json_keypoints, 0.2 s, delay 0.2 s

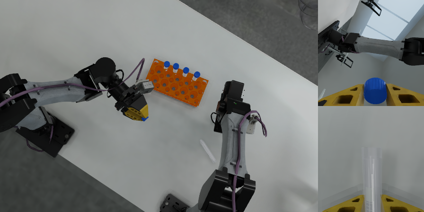R 365 -246 27, -1 -27 -96, -94 -33 10, 13. L 219 13 184, -23 -97 -4, 48 -15 86, 20. Camera 211 -50 971, 8 5 -100, 55 -84 0
{"right": {"points": [365.6, -213.8, 142.5, 380.5, -241.0, 25.4, 349.3, -251.8, 28.7]}, "left": {"points": [246.9, 129.9, 188.5, 228.3, 10.4, 200.8, 209.2, 16.4, 166.6]}}

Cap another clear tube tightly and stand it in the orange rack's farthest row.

{"right": {"points": [368.2, -212.3, 161.9, 372.8, -235.2, 43.8, 367.3, -253.8, 48.8]}, "left": {"points": [247.1, 129.7, 188.6, 225.3, 11.1, 195.4, 212.2, 15.3, 171.9]}}
